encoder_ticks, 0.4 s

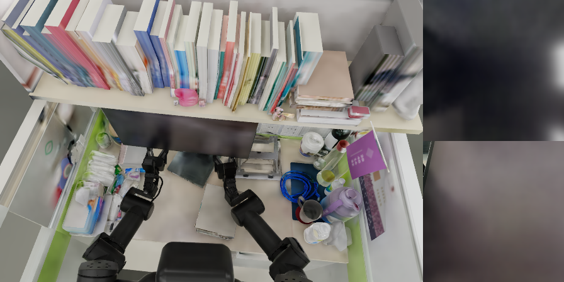R joints -27 -17 51 -70 -32 -11 -24, 607 -55 132, 97 24 -11, 24 -97 1, 51. L joints -21 20 -32 -59 26 -26 16, 622 235 133, 100 -2 3, -2 -100 0, 51. Camera 26 -26 1264, 49 2 -87, 8 -100 2
1742,1851,2624,1256,1684,1926,1777,51,1809,2278,1683,1381,2347,1752,2225,51

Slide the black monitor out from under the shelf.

1743,1855,2625,1263,1685,1922,1776,52,1817,2285,1682,1368,2347,1756,2227,52
